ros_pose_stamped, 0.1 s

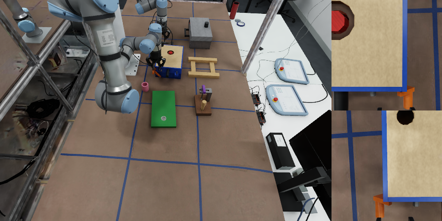R 298 -163 114, 0 -1 -100, 100 -5 0, 40. L 315 179 118, 0 -1 -100, -100 5 0, 40. Camera 421 -1147 986, -3 58 -82, 100 6 1
right_pose: {position: {x: 0.2983, y: -0.1625, z: 0.1136}, orientation: {x: 0.725, y: 0.689, z: -0.003, w: 0.002}}
right_gripper: {position: 0.0401}
left_pose: {position: {x: 0.3152, y: 0.1787, z: 0.1182}, orientation: {x: 0.687, y: -0.726, z: 0.001, w: 0.003}}
left_gripper: {position: 0.0402}

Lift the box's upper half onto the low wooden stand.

right_pose: {position: {x: 0.3225, y: -0.1648, z: 0.1178}, orientation: {x: 0.725, y: 0.689, z: -0.002, w: 0.001}}
right_gripper: {position: 0.0396}
left_pose: {position: {x: 0.3394, y: 0.1804, z: 0.1202}, orientation: {x: 0.688, y: -0.726, z: 0.000, w: 0.003}}
left_gripper: {position: 0.0400}
